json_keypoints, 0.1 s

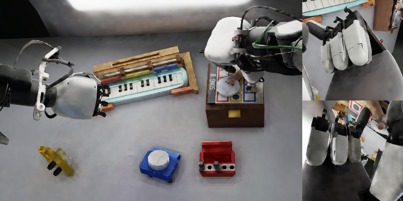R 538 -161 95, -21 14 -97, -55 -84 0, 32, tips 39 103 69, 42 45 76, 22 76 5, 36 77 -8, 48 76 -26. L 485 203 66, 23 20 -95, 9 -98 -18, 0, tips 37 -79 60, 36 -51 62, 23 -70 6, 37 -68 -8, 51 -65 -21. Camera 6 -211 719, 56 29 -77, 20 -96 -22
{"right": {"points": [563.7, -177.5, 210.8, 552.6, -139.0, 94.7, 524.1, -182.8, 94.7], "thumb": [38.9, 102.8, 69.2], "index": [42.5, 45.0, 75.7], "middle": [22.4, 76.3, 5.4], "ring": [35.6, 77.0, -7.9], "little": [47.9, 75.8, -25.9]}, "left": {"points": [457.4, 178.9, 180.5, 486.4, 192.8, 64.5, 484.5, 212.4, 68.1], "thumb": [36.7, -79.0, 59.9], "index": [36.1, -51.3, 62.1], "middle": [23.1, -69.9, 5.6], "ring": [37.4, -68.1, -8.4], "little": [50.8, -65.4, -21.2]}}

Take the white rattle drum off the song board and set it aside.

{"right": {"points": [563.1, -175.3, 204.4, 553.4, -134.3, 88.2, 521.2, -183.7, 88.4], "thumb": [38.9, 102.7, 69.2], "index": [42.5, 45.1, 75.6]}, "left": {"points": [457.5, 178.7, 180.3, 486.6, 192.7, 64.3, 484.7, 212.3, 67.9], "thumb": [36.9, -79.2, 59.8], "index": [36.1, -50.9, 62.3]}}
